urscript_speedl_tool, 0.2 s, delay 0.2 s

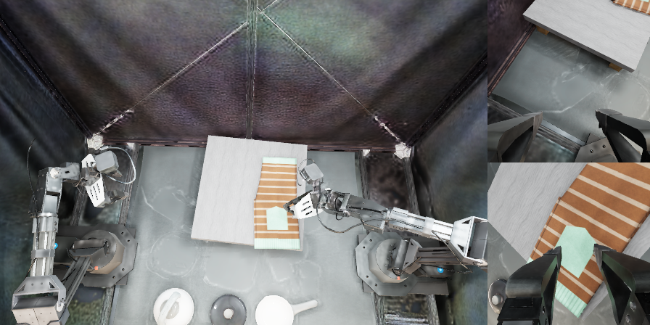R 145 1055 347, -58 77 27, 77 40 50, 33. L -356 989 385, 53 82 22, 40 -2 -92, 60. Camera 1234, 0 91 42, 100 0 0

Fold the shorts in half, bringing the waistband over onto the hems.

speedl(in_tool([-0.058, -0.120, 0.036, 0.00, -0.49, -1.11]), a=5) # right
rq_move(117) # right
speedl(in_tool([0.000, 0.000, 0.000, 0.00, 0.00, 0.00]), a=5) # left
rq_move(0) # left
